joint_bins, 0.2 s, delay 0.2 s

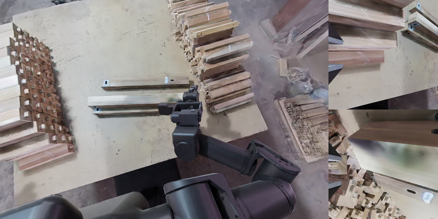R joints 17 -60 26 -135 97 67 79, 345 -413 113, 59 -52 -62, 74 5 67, 31. L joints 61 59 63 -115 24 -4 -88, 249 414 196, 8 -62 -78, -100 -2 -8, 31. Camera 149 -201 725, 24 -8 -97, -27 -96 1

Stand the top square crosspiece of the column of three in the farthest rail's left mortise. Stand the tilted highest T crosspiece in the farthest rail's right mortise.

127 129 128 130 127 128 126 71 128 131 126 137 127 124 127 71
